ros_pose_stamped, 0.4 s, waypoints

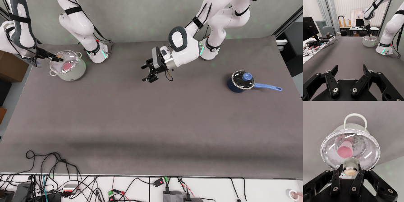R 138 -760 180, -39 26 -88, -57 -82 1, 57. L 386 -53 297, 8 -86 -50, -100 -9 0, 88. Camera 802 35 935, -35 -4 -94, 0 100 -4
right_pose: {position: {x: 0.1379, y: -0.7598, z: 0.1804}, orientation: {x: -0.925, y: 0.293, z: 0.232, w: 0.070}}
right_gripper: {position: 0.0568}
left_pose: {position: {x: 0.3855, y: -0.0531, z: 0.2969}, orientation: {x: 0.639, y: -0.583, z: 0.371, w: 0.338}}
left_gripper: {position: 0.0883}

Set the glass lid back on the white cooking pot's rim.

right_pose: {position: {x: 0.1479, y: -0.7648, z: 0.2004}, orientation: {x: -0.925, y: 0.292, z: 0.230, w: 0.074}}
right_gripper: {position: 0.0886}
left_pose: {position: {x: 0.3849, y: -0.0540, z: 0.2964}, orientation: {x: 0.639, y: -0.585, z: 0.370, w: 0.335}}
left_gripper: {position: 0.0882}
